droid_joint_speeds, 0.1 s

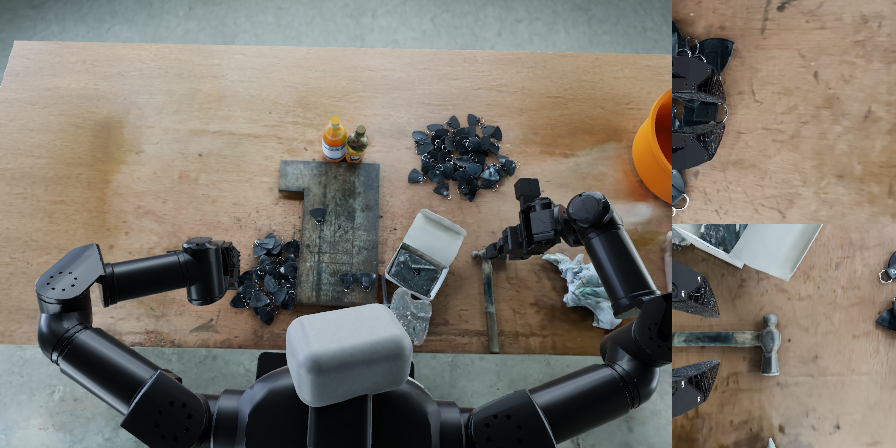R joints -85 -68 89 -80 -139 76 -48, 398 -408 130, -1 0 -100, 2 -100 0, 43. L joints -90 64 -120 -123 -150 -57 32, 336 290 13, 1 -1 -100, 100 6 1, 21. Camera 61 13 1271, 34 1 -94, 5 -100 1

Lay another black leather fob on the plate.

[0.00, 0.00, 0.00, 0.00, 0.00, 0.00, 0.00, 0.52, -0.05, 0.00, -0.04, 0.19, -0.12, 0.20, 0.26, 0.84]
